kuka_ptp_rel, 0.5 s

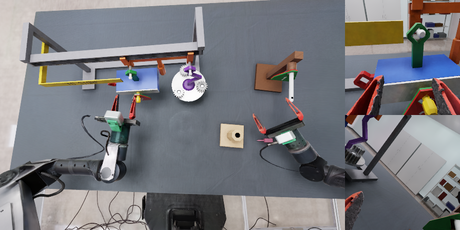R joints -13 107 -61 -10 51 -69, 396 -299 170, 82 55 15, 35 -69 64, 97. L joints 4 133 -41 133 85 -86, 437 183 197, 99 -13 -6, -13 -99 -4, 51. Camera 304 -8 717, 15 7 -99, -2 -100 -7

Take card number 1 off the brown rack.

R: PTP_REL {A1 2.56, A2 1.70, A3 -9.02, A4 -9.11, A5 0.86, A6 3.83}
R: GRIP(98.4)
